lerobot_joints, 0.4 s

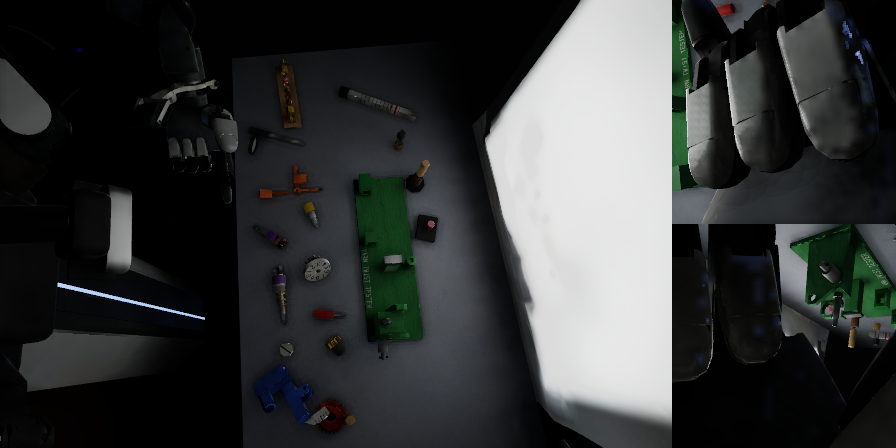R joints -8 -15 37 -13 -39 -60, 301 -368 182, -35 11 -93, -93 -9 35, 95, tips 28 134 69, 31 10 79, 22 72 5, 35 72 -11, 50 70 -24. L joints 26 -2 27 -61 63 -35, 212 138 315, 75 -66 3, -26 -33 -91, 83, tips 30 -127 75, 34 -17 79, 19 -71 12, 34 -70 -2, 41 -78 -26. Camera 358 -130 866, 3 29 -96, 99 -11 0
{"right_j1.pos": -8.3, "right_j2.pos": -15.1, "right_j3.pos": 37.0, "right_j4.pos": -12.6, "right_j5.pos": -38.8, "right_j6.pos": -59.7, "right_grip.pos": 100, "right_thumb_x.pos": 27.6, "right_thumb_y.pos": 134.4, "right_thumb_z.pos": 68.7, "right_index_x.pos": 30.6, "right_index_y.pos": 10.3, "right_index_z.pos": 78.7, "right_middle_x.pos": 21.9, "right_middle_y.pos": 72.2, "right_middle_z.pos": 4.6, "right_ring_x.pos": 35.0, "right_ring_y.pos": 72.3, "right_ring_z.pos": -10.7, "right_little_x.pos": 50.5, "right_little_y.pos": 69.7, "right_little_z.pos": -23.8, "left_j1.pos": 25.9, "left_j2.pos": -1.9, "left_j3.pos": 27.2, "left_j4.pos": -60.9, "left_j5.pos": 63.1, "left_j6.pos": -35.3, "left_grip.pos": 89, "left_thumb_x.pos": 30.3, "left_thumb_y.pos": -127.2, "left_thumb_z.pos": 75.2, "left_index_x.pos": 34.3, "left_index_y.pos": -16.8, "left_index_z.pos": 78.7, "left_middle_x.pos": 19.4, "left_middle_y.pos": -70.6, "left_middle_z.pos": 11.9, "left_ring_x.pos": 34.3, "left_ring_y.pos": -70.1, "left_ring_z.pos": -2.3, "left_little_x.pos": 41.0, "left_little_y.pos": -78.0, "left_little_z.pos": -26.3}

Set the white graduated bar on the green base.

{"right_j1.pos": -8.5, "right_j2.pos": -15.0, "right_j3.pos": 37.6, "right_j4.pos": -11.4, "right_j5.pos": -38.3, "right_j6.pos": -61.1, "right_grip.pos": 100, "right_thumb_x.pos": 27.6, "right_thumb_y.pos": 134.4, "right_thumb_z.pos": 68.7, "right_index_x.pos": 30.6, "right_index_y.pos": 10.3, "right_index_z.pos": 78.7, "right_middle_x.pos": 21.9, "right_middle_y.pos": 72.2, "right_middle_z.pos": 4.6, "right_ring_x.pos": 35.0, "right_ring_y.pos": 72.3, "right_ring_z.pos": -10.7, "right_little_x.pos": 50.5, "right_little_y.pos": 69.7, "right_little_z.pos": -23.8, "left_j1.pos": -3.2, "left_j2.pos": -17.8, "left_j3.pos": 46.9, "left_j4.pos": -20.2, "left_j5.pos": 83.7, "left_j6.pos": -46.1, "left_grip.pos": 37, "left_thumb_x.pos": 36.2, "left_thumb_y.pos": -103.8, "left_thumb_z.pos": 73.1, "left_index_x.pos": 36.9, "left_index_y.pos": -38.5, "left_index_z.pos": 74.8, "left_middle_x.pos": 19.4, "left_middle_y.pos": -70.6, "left_middle_z.pos": 11.9, "left_ring_x.pos": 34.3, "left_ring_y.pos": -70.1, "left_ring_z.pos": -2.3, "left_little_x.pos": 41.0, "left_little_y.pos": -78.0, "left_little_z.pos": -26.3}
